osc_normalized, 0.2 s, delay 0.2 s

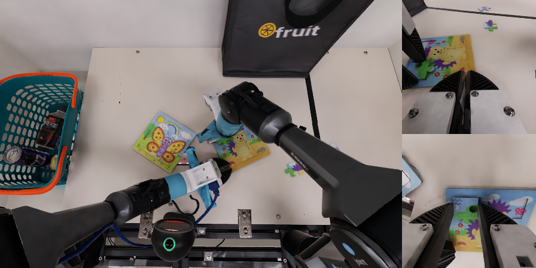R 302 -86 21, 2 5 -100, 45 -89 -3, 38. L 201 -95 21, 32 -80 -50, -93 -36 -2, 4. Camera 143 -26 585, 28 1 -96, 1 -100 -1

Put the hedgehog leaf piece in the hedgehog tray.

[0.000, 0.000, -0.006, 0.000, 0.000, 0.000, -0.13, 0.000, 0.000, 0.000, 0.000, 0.000, 0.000, 0.93]
